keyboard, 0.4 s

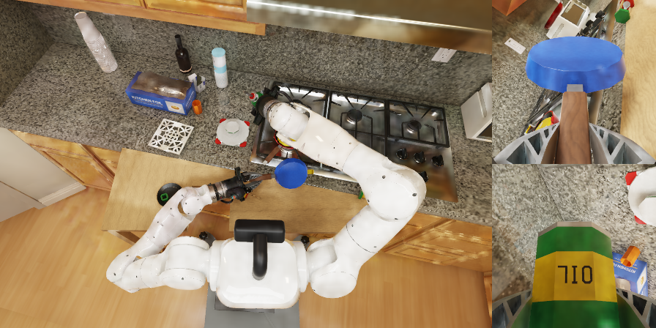R 33 774 685, -28 56 78, -50 61 -61, 50. L 45 1012 478, 91 16 37, 10 80 -59, 22. Camera 1102, -1 88 47, 100 1 0

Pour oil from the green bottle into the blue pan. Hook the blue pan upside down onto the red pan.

R> d30 f27 w20 i3 l9 x42 L> a8 r10 w13 i10 j2 x22
